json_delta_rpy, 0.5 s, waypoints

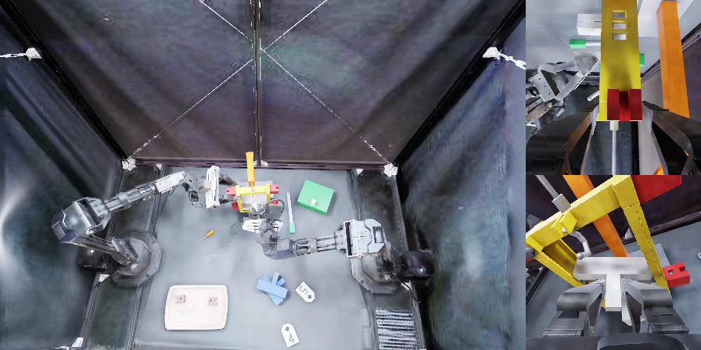R 186 6 119, 88 28 -39, 9 -90 -44, 18. L 217 76 198, 7 -77 -64, 100 9 0, 42. Camera -241 -32 1236, 45 1 -89, 2 -100 0

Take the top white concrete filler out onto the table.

{"right": {"position": {"x": 0.6, "y": -1.3, "z": 7.5}, "rotation": {"roll": 0.9, "pitch": -0.1, "yaw": -0.1}, "grip": 0.00}, "left": {"position": {"x": 0.1, "y": 0.2, "z": 0.0}, "rotation": {"roll": 0.0, "pitch": 0.1, "yaw": 0.0}, "grip": 0.01}}
